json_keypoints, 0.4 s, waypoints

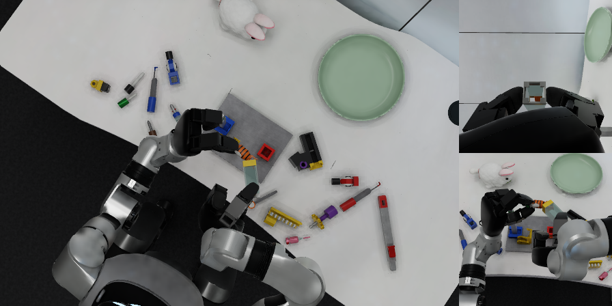R 280 -51 251, 100 -8 0, 0 0 -100, 23, tips -10 59 134, -11 91 131, -47 33 64. L 332 15 241, 38 -92 1, 4 3 100, 18, tips 4 69 123, 7 94 129, 44 39 55. Camera 242 -26 1392, 6 4 -100, 50 -87 0
{"right": {"points": [160.7, -42.1, 251.9, 280.4, -51.4, 273.1, 280.2, -51.6, 229.7], "thumb": [-10.0, 59.0, 133.6], "index": [-10.7, 91.1, 131.4], "middle": [-46.7, 32.7, 64.2]}, "left": {"points": [286.5, 125.7, 240.1, 333.2, 15.3, 260.2, 331.7, 14.3, 222.6], "thumb": [4.2, 69.0, 123.0], "index": [6.5, 93.6, 129.5], "middle": [44.0, 38.6, 54.9]}}

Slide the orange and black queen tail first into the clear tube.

{"right": {"points": [160.9, -42.6, 252.1, 280.6, -51.9, 261.7, 280.5, -52.0, 241.7], "thumb": [-10.0, 59.1, 133.6], "index": [-10.8, 91.4, 131.5]}, "left": {"points": [299.5, 149.2, 239.6, 350.6, 41.1, 253.7, 349.8, 39.9, 233.8], "thumb": [4.2, 69.1, 122.9], "index": [6.6, 94.0, 129.6]}}
